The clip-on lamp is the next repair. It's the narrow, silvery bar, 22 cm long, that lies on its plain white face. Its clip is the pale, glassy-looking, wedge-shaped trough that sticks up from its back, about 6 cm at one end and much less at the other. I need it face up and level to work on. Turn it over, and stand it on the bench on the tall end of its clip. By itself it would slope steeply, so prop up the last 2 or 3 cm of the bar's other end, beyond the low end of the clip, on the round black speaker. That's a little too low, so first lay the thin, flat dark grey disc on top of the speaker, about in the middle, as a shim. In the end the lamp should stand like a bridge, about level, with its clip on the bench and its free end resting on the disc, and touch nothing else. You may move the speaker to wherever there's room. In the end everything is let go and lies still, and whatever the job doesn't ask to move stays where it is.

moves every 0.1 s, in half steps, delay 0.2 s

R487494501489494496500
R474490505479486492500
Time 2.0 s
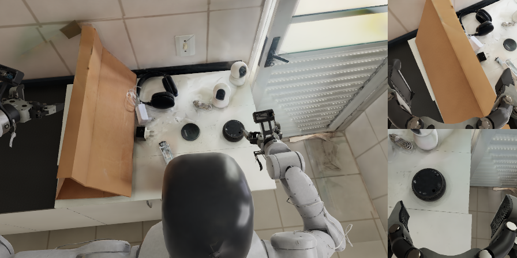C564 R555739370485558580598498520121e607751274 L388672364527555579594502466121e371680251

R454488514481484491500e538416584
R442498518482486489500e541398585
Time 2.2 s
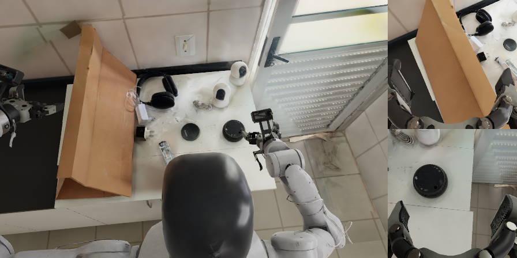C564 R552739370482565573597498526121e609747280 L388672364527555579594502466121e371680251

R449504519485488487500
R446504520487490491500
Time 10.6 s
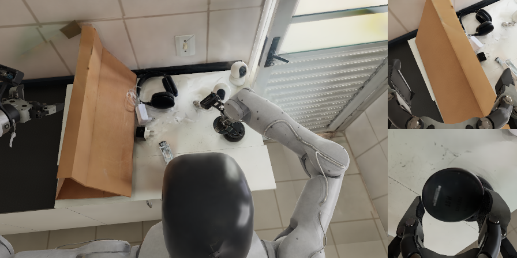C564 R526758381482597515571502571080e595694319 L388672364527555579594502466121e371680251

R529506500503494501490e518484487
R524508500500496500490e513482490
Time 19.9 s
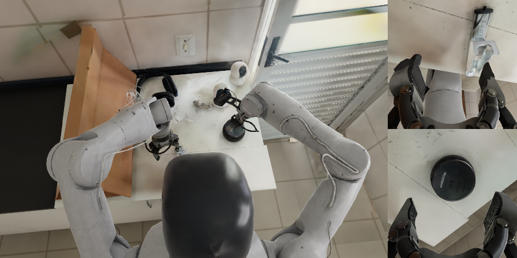C564 R537751380481597514566502575101e600678313 L471755351504599486593502537077e433647304

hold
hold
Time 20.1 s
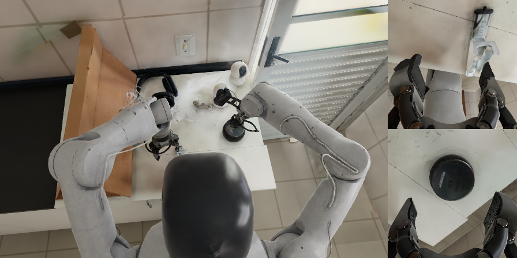C564 R538751381481597514566502575101e600677313 L471755351503599487593502537077e434646303

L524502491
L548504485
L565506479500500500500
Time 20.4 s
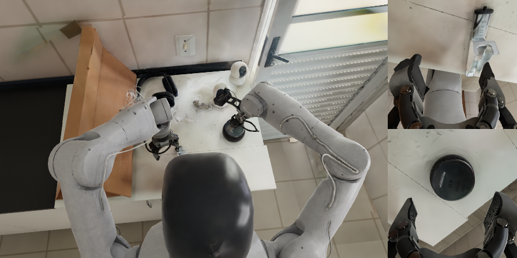C564 R538751380481597514566502575101e600677313 L472755351503599486593502537077e435646304

L569508477
L545508482e548494496
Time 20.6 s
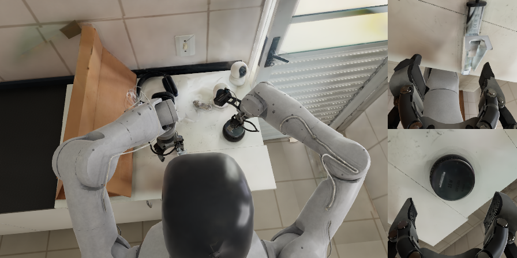C564 R538751380481597514566502575101e600677313 L477755349504599487592502538077e437646304

L535510486497500499500e549492493
L534510489
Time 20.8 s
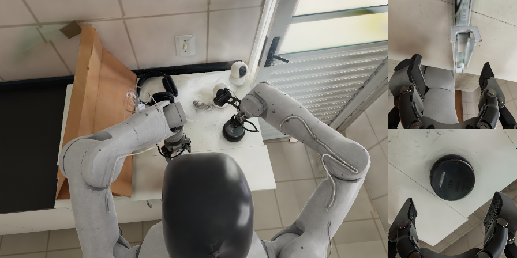C564 R538751380481597514566502575101e600677313 L484756347504599486592501538077e441646304

L526526495
L509540500
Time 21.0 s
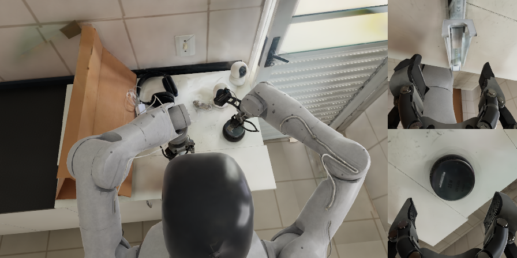C564 R538751380481597514566502575101e600677313 L487757345504599485592502539077e445646304

L500532500e520510506
L498526501e521506502
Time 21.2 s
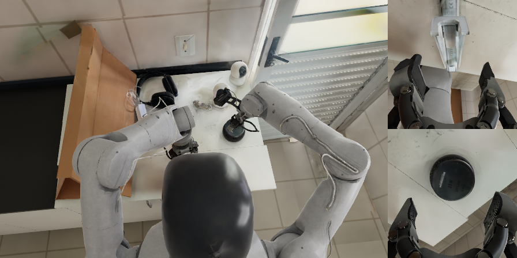C564 R538751380481597514566502575101e600677313 L490759345504599486592502538077e447647304

L497524503
L499524503
